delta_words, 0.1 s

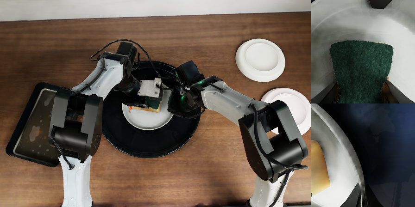R 57 883 324, -37 93 6, 91 37 -20, 5. L -36 876 360, 45 89 -10, -16 -3 -99, 45. Camera 905, 0 93 37, 100 0 0

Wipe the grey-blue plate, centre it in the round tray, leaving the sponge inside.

R right 0 tipaway 0 close 3 L left 4 down 8 away 10 tipaway 1 cw 6 tipright 1 close 4
